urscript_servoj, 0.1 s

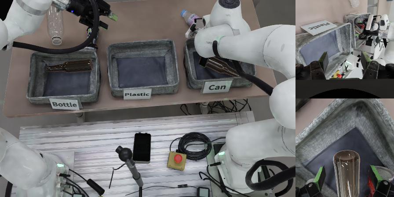R joints 6 -14 6 -150 3 137 -43, 406 -321 40, -1 0 -100, 82 -58 0, 87. L joints -38 -4 21 -120 -55 111 18, 469 77 243, -14 -78 -61, -11 -60 79, 66. Camera -188 -17 1033, 39 -3 -92, -7 -100 0
servoj([0.1117, -0.2360, 0.1033, -2.6228, 0.0492, 2.3835, -0.7520]) # right
rq_move(0) # right
servoj([-0.6635, -0.0762, 0.3637, -2.0992, -0.9669, 1.9420, 0.3177]) # left
rq_move(62) # left

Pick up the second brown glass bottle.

servoj([0.1113, -0.2072, 0.1086, -2.6402, 0.0451, 2.4346, -0.7433]) # right
rq_move(12) # right
rq_move(60) # left
